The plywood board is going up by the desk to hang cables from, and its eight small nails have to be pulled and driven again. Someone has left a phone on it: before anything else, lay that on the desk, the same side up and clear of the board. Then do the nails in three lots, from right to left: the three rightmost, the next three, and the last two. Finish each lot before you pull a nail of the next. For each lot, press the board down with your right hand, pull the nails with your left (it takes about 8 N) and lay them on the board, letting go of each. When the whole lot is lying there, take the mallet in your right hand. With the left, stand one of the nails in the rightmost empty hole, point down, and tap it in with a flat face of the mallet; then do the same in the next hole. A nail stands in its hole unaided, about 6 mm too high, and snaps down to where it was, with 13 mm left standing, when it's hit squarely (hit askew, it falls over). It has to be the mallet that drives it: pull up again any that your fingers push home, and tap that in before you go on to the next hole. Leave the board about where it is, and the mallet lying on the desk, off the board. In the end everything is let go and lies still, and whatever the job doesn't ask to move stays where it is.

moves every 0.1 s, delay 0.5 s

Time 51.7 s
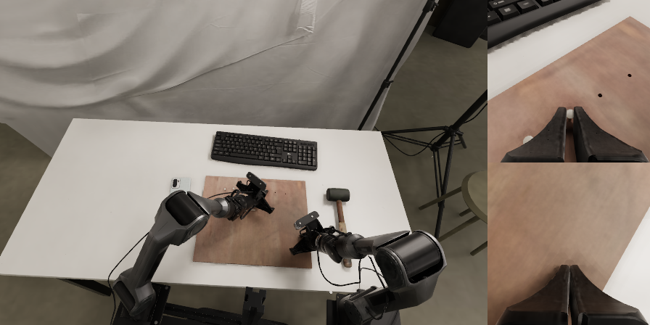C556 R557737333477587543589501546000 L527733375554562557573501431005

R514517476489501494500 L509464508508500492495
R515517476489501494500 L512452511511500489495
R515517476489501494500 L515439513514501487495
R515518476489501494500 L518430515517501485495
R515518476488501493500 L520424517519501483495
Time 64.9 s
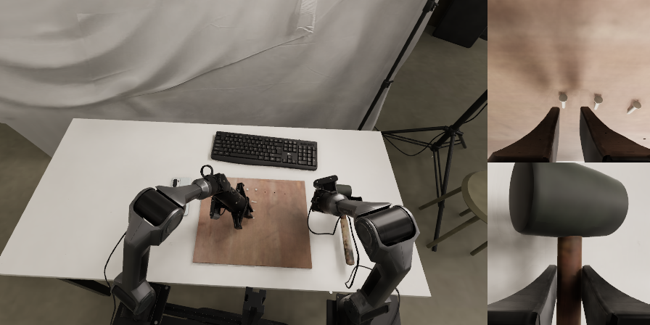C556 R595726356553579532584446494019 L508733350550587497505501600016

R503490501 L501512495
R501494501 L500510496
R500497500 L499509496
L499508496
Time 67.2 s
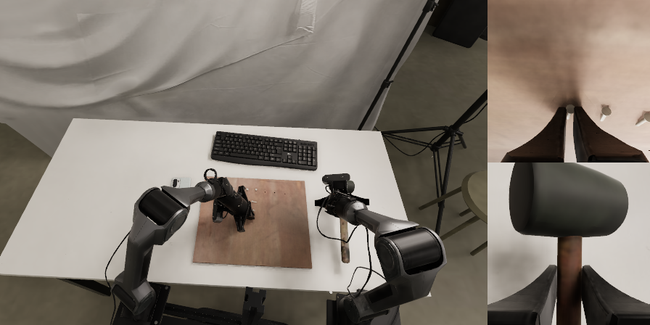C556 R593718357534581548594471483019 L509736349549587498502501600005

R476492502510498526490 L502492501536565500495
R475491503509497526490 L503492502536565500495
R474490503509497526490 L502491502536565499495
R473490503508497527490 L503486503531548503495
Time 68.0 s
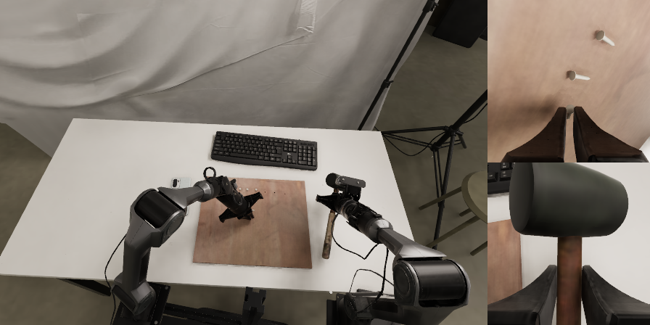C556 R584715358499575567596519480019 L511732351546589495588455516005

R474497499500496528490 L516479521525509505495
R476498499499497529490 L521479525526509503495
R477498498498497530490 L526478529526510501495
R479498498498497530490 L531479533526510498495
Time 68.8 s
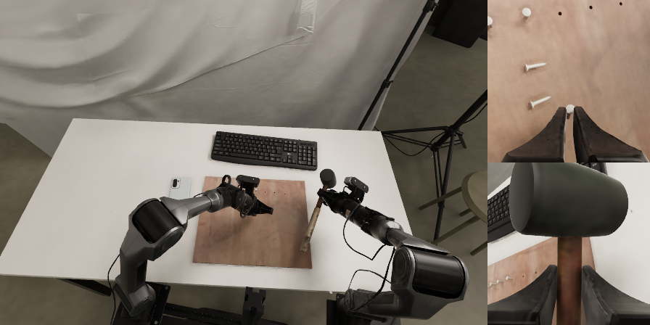C556 R572713360462559572574566485019 L519724356536590525588476459005

R490492500500499515490 L529491527517510496495
R492491500502498510490 L531492528519511496495
R493491500502498509490 L526492523516509496495
R493491500503499508490 L524495521517510497495
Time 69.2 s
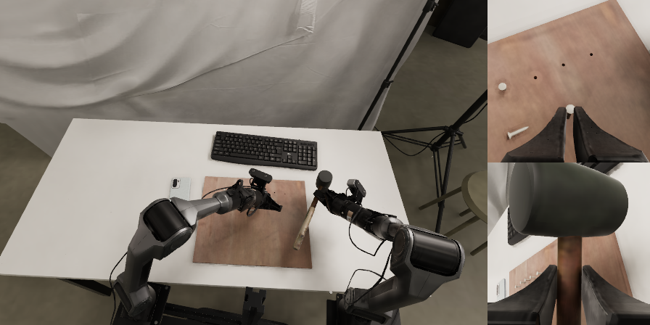C556 R568716360448550569552583480019 L530722366544579542580486442005

R493491501503499507490 L523496519517511497495
R494492501503499506490 L521496518516510497495
R496494501502499505490 L516498510511506497495
R498496500501500503490 L512498503507504497495
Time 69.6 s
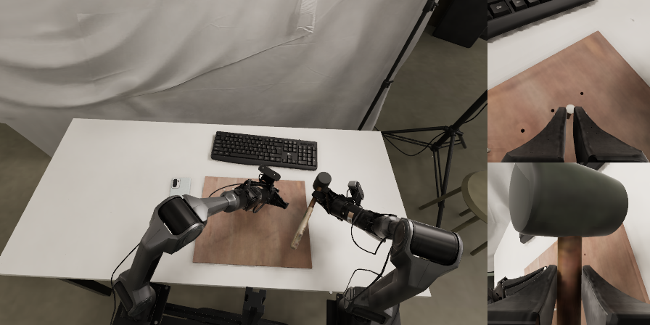C556 R567716359445548568548585479019 L537723371551572547574492434005

R500498500 L509498501504502497495
L507497500502501497495
L505498499
L504500499
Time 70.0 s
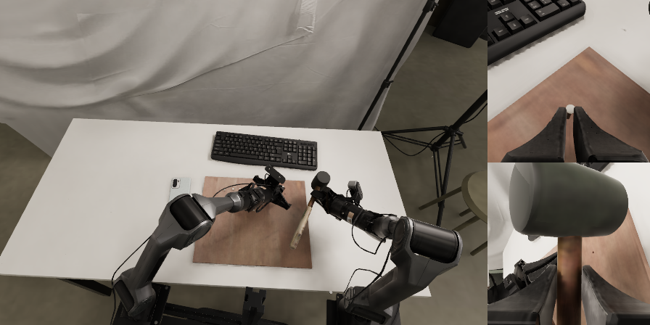C556 R565714360442543569543588481019 L543727375557565551567501425005

L503501498
L503500498
L503499498
L504498498
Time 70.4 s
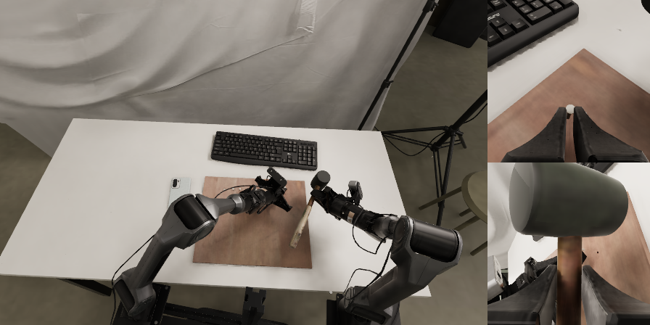C556 R565714360442543569543588481019 L544728374558563551565501424005

L504497499
L503496501
L502495502
L502495502
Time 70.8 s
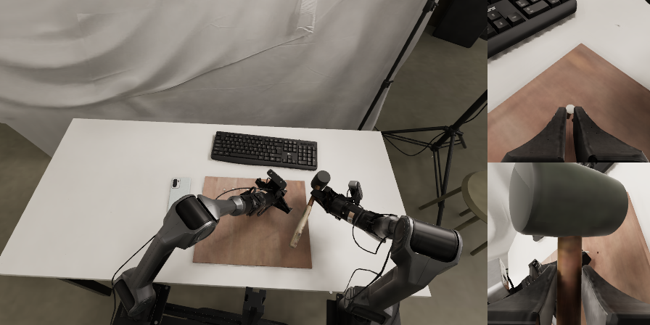C556 R566714360442543569543588481019 L544730373558563551566501425005

L502495502
L503495502
L502496502
L502497501
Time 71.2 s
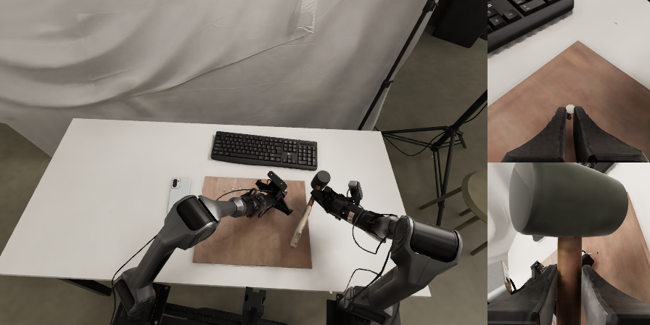C556 R566714360442543569543588481019 L544730372558563551566501425005

L501497501
L501498501
L501498501
L501498500
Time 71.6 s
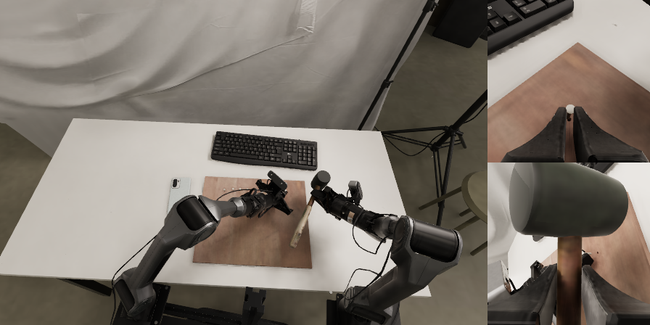C556 R566714360442543569543588481019 L545730372559562551566501425005

L501498501
L501498501
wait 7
L501500499
L502500499
hold
hold
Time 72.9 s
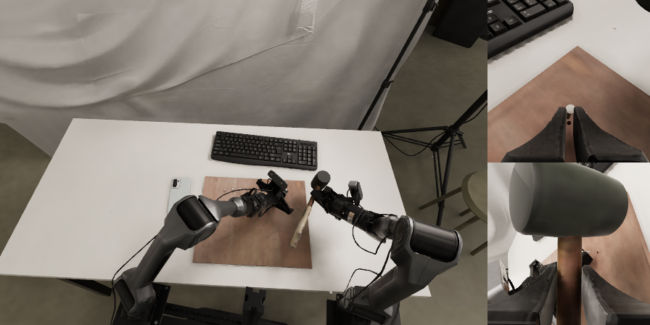C556 R565714360442543569543588481019 L545729372559562552566501425005

hold
hold
hold
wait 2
L499503500
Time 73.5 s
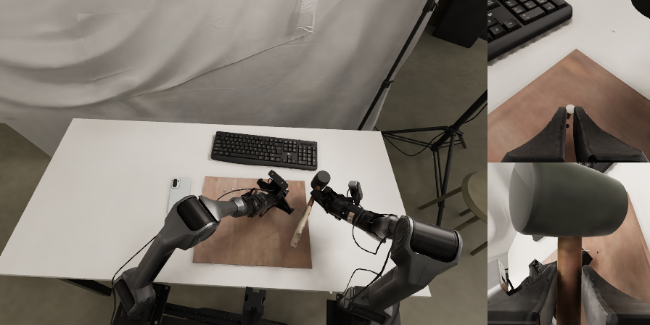C556 R565714360442543569543588481019 L545729372559561552566501425005

L499505500
L499505499
L498505499
L499504499
L499505499499500501495
L498506499
L498506499
L498506499
L498507499499500501495
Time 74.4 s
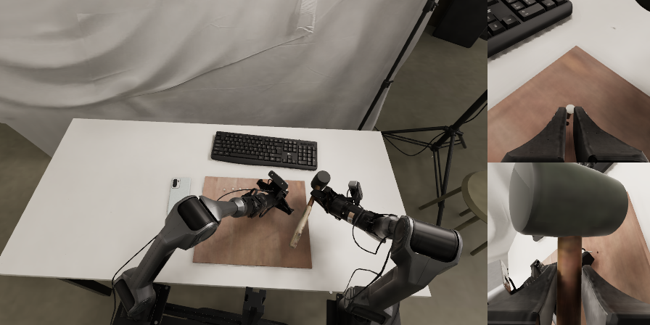C556 R565714360442543569543588481019 L545730372559562552566501425005

L498507499498500502495
L497508499
L498508499
L497510498498500502495
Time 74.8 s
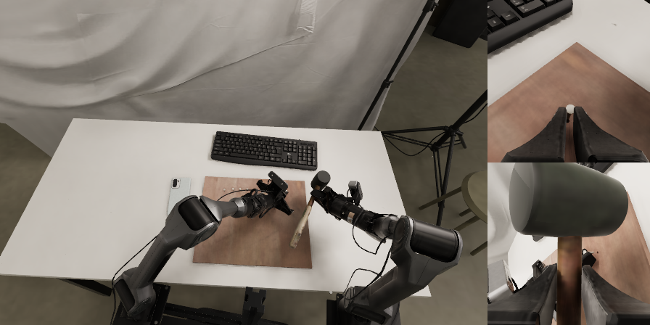C556 R565714360442543569543588481019 L545731372559563551566501425005

L497511497498500503495
L496514497497500503495
L495515497497500504495
L494517496496500504495
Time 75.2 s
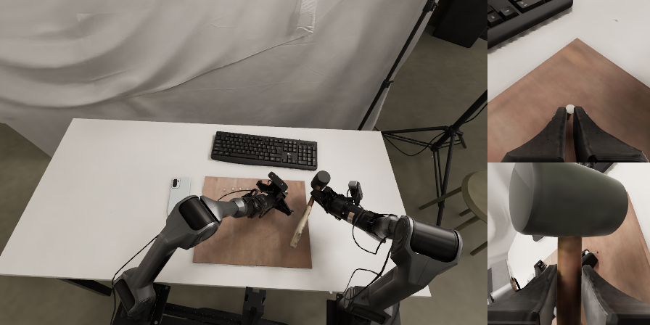C556 R565714360442543569543588481019 L545732372558563551566501425005

L494515496497500504495
L494515496497500504495
L494515496497500504495
L494515496497500503495
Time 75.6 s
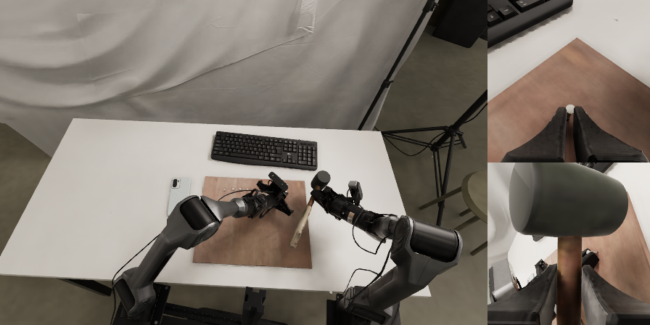C556 R565714360442543569543588481019 L545732372558564551566501425005

L494515496497500503495
L494515496497500503495
L500500500500500500495
hold
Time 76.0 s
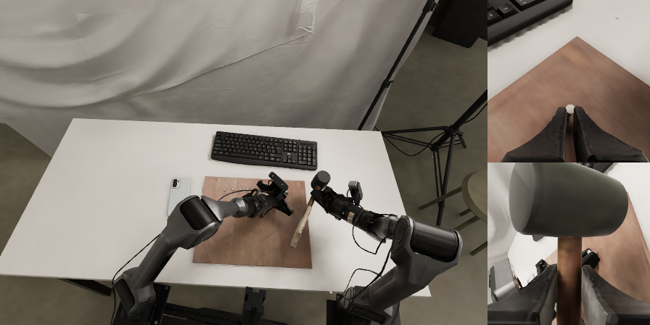C556 R565714360442543569543588481019 L545732372558564551566501425005

hold
hold
L500501500500500500514
L500501500500500500511
L500500500500500500507
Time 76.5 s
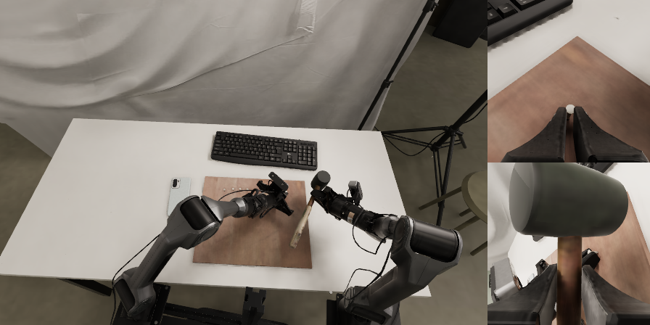C556 R565714360442543569543588481019 L545733372558564551566500425005

L501496501
L501496501
L501496501
L499489499
L497482497
L496469496
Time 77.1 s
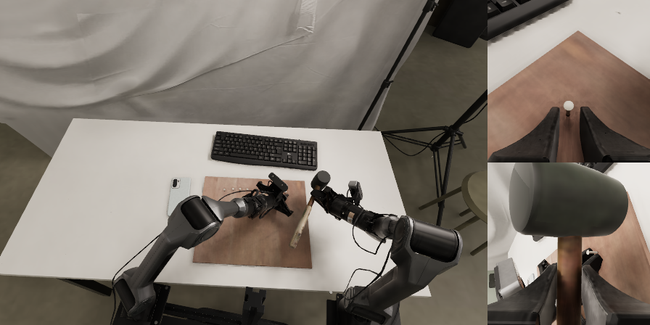C556 R565714360442543569543588481019 L545734372557565550566500425016

L498455497
L501459500
L493468497496496499500
L484477494489492501500
R485500503501494499490 L475481491485489503500
R470501507502489499490 L469483491483487503500
R470501507502489499490 L474487495488489502500
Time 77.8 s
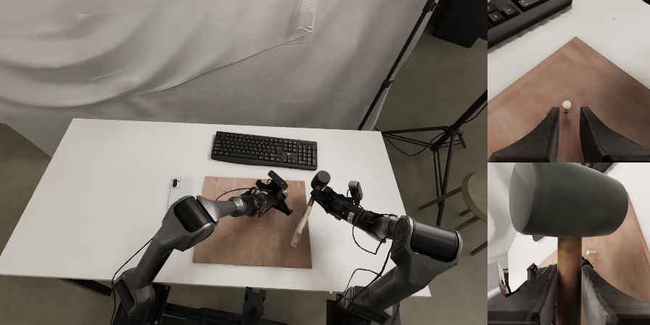C556 R565714360442543569543588481019 L544726370557566549566500425016

R467502507502488499490 L473490494489491502500
R463502508502487499490 L471492492487491502500
R467502508502488499490 L475492493488491501500
R464503505502488499490 L475493492487492500500
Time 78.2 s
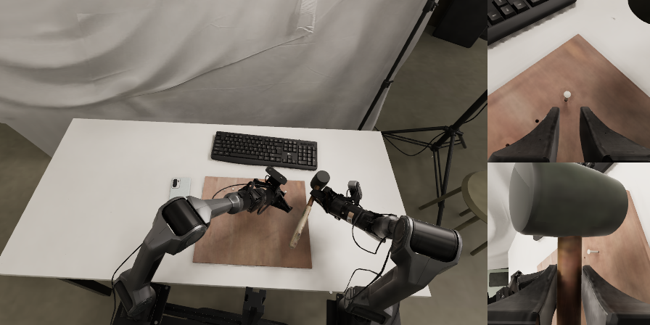C556 R562714360439542567544589484019 L538722368549576544572493431016

R461504503502487499490 L474495491486492499500
R466504502502489499490 L477495493488493499500
R481511500499494497490 L476496492486493498500
R495518498496498496490 L475498491483492497500
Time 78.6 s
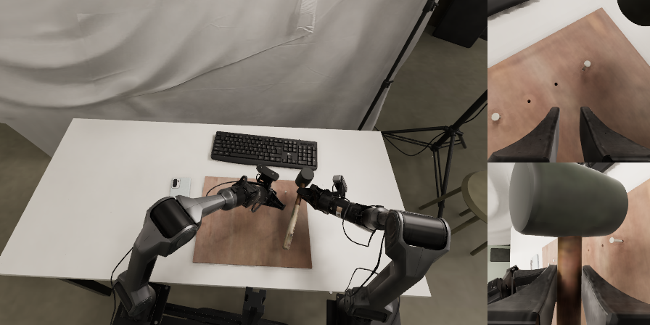C556 R550714362430541558546589492019 L529721365540584536579488440016

R501515500496500496490 L475501490481492496500
R501511501498500497490 L476503491480492495500
R500506501 L481505492479493493500
R499504500 L484508493479493492500
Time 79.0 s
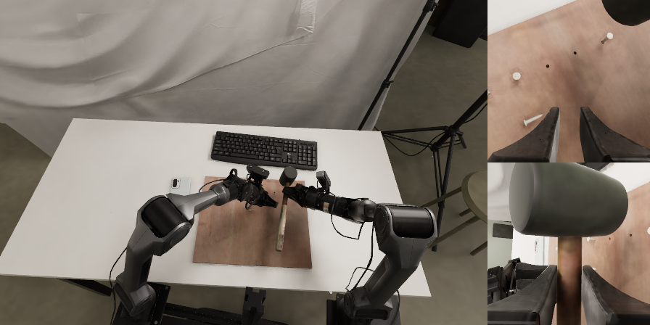C556 R540716362423542549547588498019 L520723362536590523584479450016

R499504501 L491506496486495494500
R499504501 L496506498487496494500
R499503501 L499506500488496493500
L499505501488497493500
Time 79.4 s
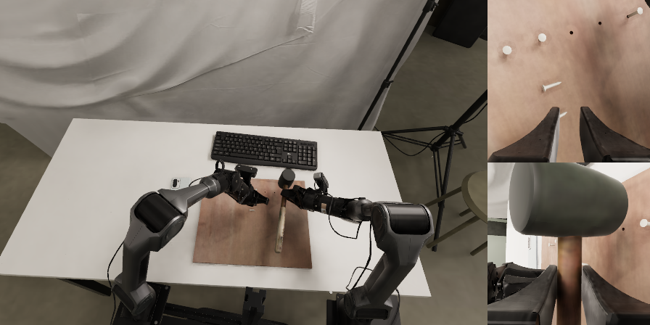C556 R540718362425544548548587495019 L513724360537593507587468463016

L500501503482477496500
L502496504476457499500
L502495505470442502500
L502495505468436503500
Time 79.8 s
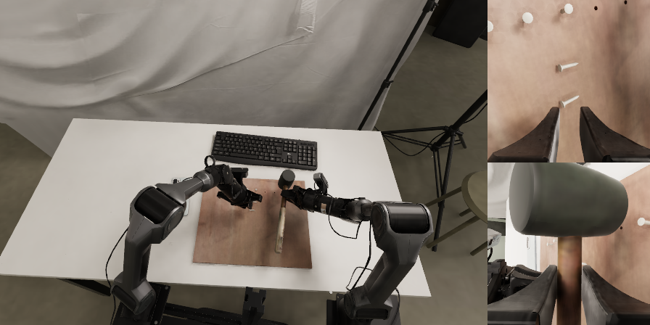C556 R541719362425545548549587494019 L509729358542591493587458474016

L501495505467435503500
L501495505467435503500
L502494505467435503500
L502495505467435503500
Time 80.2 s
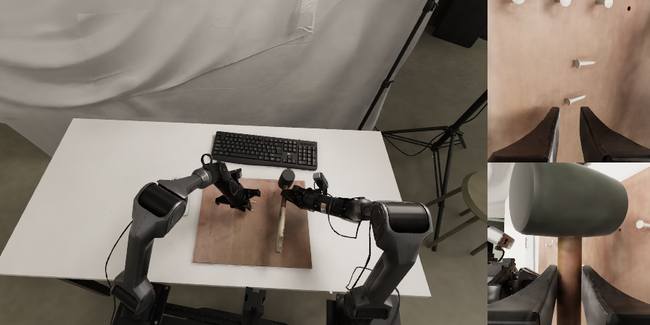C556 R541719363425545548549587495019 L508731358545589487589458517016

L503497505478456502500
L505500505489477500500
L506502505497492499500
L507503505500497498500
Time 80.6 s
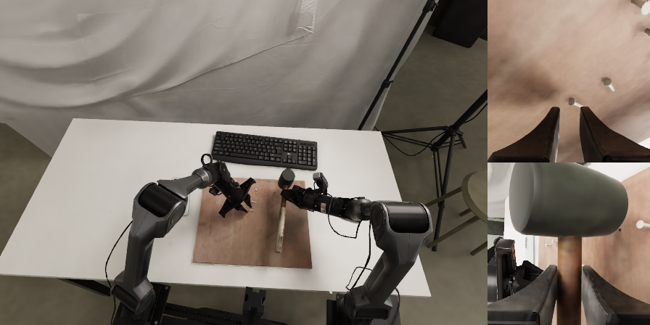C556 R541719363425545548549587495019 L506732357546588488546488588016

L508503505501497498500
L507501506502498498500
L506498506502498499500
L504497506
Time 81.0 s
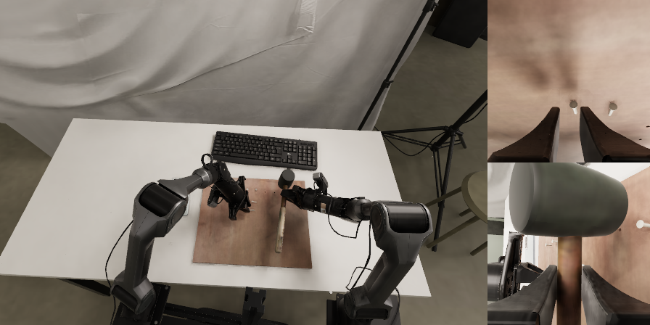C556 R541719363425545548549587495019 L505734356547588488519503598016

L504496506
L503496506
L503497506
L502497505
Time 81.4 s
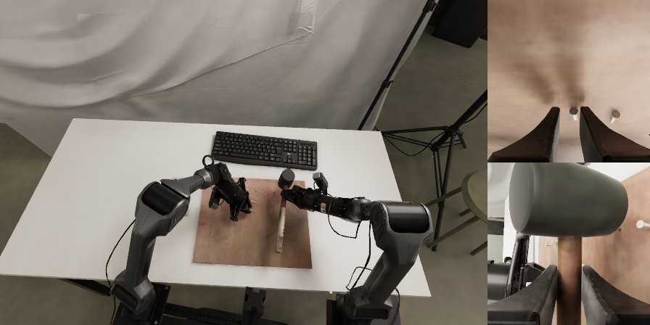C556 R541719363425545548549587495019 L506735356547587488518504598016

L501498503
L501499501
hold
hold
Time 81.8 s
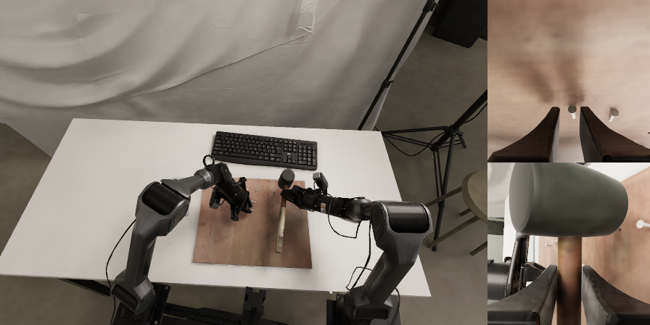C556 R541719363425545548549587495019 L507735357547587489518503598016

R503514494495500497490 L502498499501492499500
R507528488490501494490 L503498498501485499500
R507526489490501494490 L502498497500486500500
R508530484488502494490 L502501497500491500500
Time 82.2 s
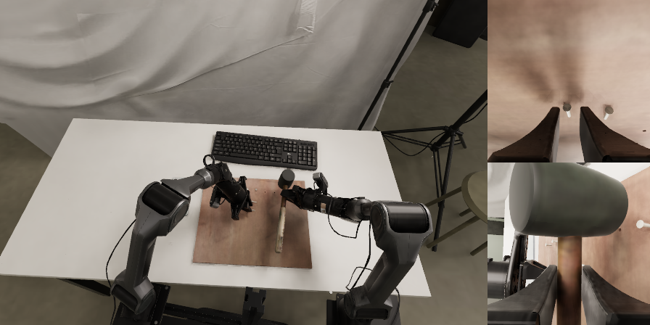C556 R541719363425545548549587495019 L507735358548587490517502598016

R509535480487502493490 L502503497500497500500
R508530481488502494490 L501504497
R511539474485502492490 L501505497
R515550467480503490490 L502508497
R516551467480504489490 L501508497
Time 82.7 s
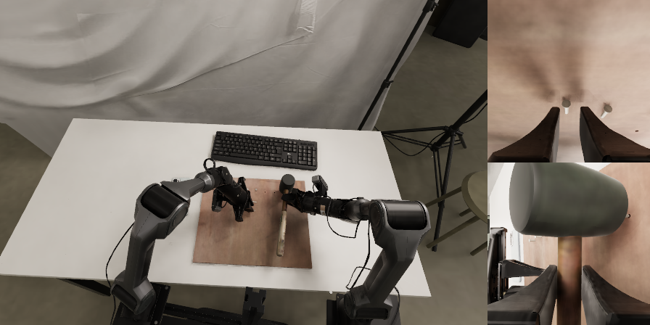C556 R543726360428553545554583489019 L509735357549587497504501600016

R515546469481504491490 L500507497
R514542470482504491490 L499505497
R510530479486504494490 L499503498
R506517487491504497490 L498503498
